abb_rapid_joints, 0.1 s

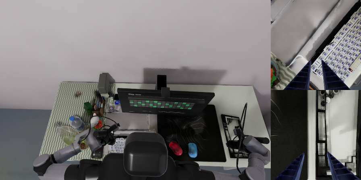R joints 7 -80 8 -61 -107 51 -133, 247 -646 61, 34 2 -94, 4 -100 -1, 55. L joints -7 68 -30 -137 46 61 81, 273 178 86, 31 -35 -88, -76 -65 -1, 27. Camera -29 -7 1339, 48 3 -88, 3 -100 -2
T_ROB_R: MoveAbsJ [6.6,-80.1,8.2,-61.2,-107.4,51.0,-133.2], vmax, fine, tool0;
T_ROB_R: g_MoveTo 54.9;
T_ROB_L: MoveAbsJ [-7.2,67.9,-29.9,-137.0,46.2,60.6,81.4], vmax, fine, tool0;
T_ROB_L: g_MoveTo 27.1;

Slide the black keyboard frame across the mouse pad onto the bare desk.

T_ROB_R: MoveAbsJ [26.4,-76.3,-10.5,-69.4,-119.9,45.3,-149.7], vmax, fine, tool0;
T_ROB_R: g_MoveTo 95.6;
T_ROB_L: g_MoveTo 26.8;
